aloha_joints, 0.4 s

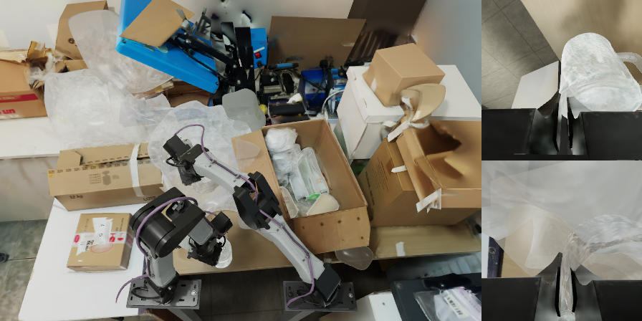R joints 49 153 137 -50 8 24, 389 196 185, 37 20 -91, 40 -91 -4, 7. L joints -40 102 21 -10 -4 -110, 126 94 96, 4 5 -100, 94 -35 2, 6. Camera -154 20 1149, 55 -1 -83, 1 -100 2
[-0.701, 1.773, 0.371, -0.173, -0.065, -1.915, 0.07, 0.848, 2.676, 2.392, -0.872, 0.143, 0.413, 0.08]

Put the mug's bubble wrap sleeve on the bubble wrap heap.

[-0.706, 1.809, 0.391, -0.169, -0.088, -1.933, 0.00, 0.840, 2.697, 2.438, -0.837, 0.159, 0.427, 0.00]
